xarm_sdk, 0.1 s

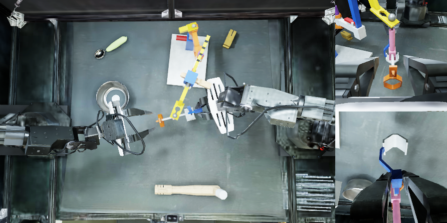R 61 -90 145, -5 37 -93, -97 -24 -5, 12. L 27 60 184, 21 -91 -35, -98 -22 -3, 37. Camera 1 -7 855, 8 2 -100, 0 -100 -2
right.set_servo_cartesian([60.7, -89.5, 145.3, -177.2, 21.5, -75.0])
right.set_gripper_position(158)
left.set_servo_cartesian([26.9, 60.0, 183.6, -174.6, -69.5, -82.5])
left.set_gripper_position(495)

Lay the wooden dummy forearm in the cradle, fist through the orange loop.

right.set_servo_cartesian([60.5, -89.4, 145.1, -177.3, 21.5, -75.0])
right.set_gripper_position(0)
left.set_servo_cartesian([32.4, 31.1, 186.2, -176.7, -69.8, -80.9])
left.set_gripper_position(496)
